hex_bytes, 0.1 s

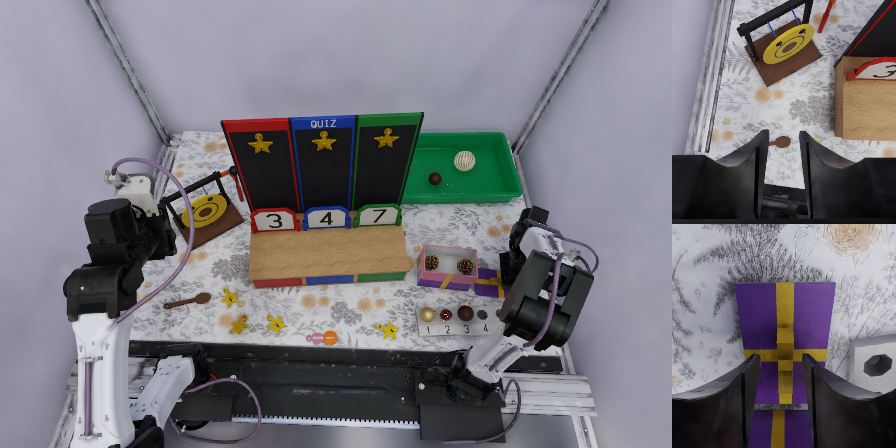R 457 966 403, 37 93 -4, -13 0 -99, 39. L -344 696 387, -9 58 81, 99 1 10, 28. Camera 999, 0 86 51, 100 -1 0

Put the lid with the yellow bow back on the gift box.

8017FA802800800800888800800800800800800AAB
